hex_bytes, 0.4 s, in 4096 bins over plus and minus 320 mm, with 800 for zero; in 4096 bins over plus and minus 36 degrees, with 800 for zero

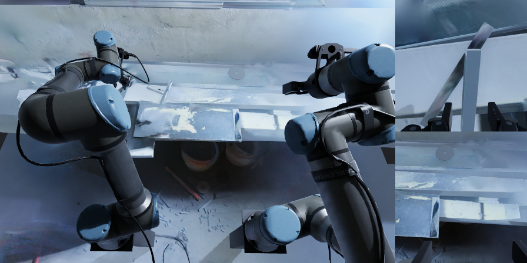R 328 598 462, -1 88 48, 100 1 1, 87. L -383 917 744, -9 99 9, 97 10 -20, 44. Camera 1033, 0 88 47, 100 0 0

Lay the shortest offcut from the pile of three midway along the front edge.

8008008008008008000007F081583789886883B812
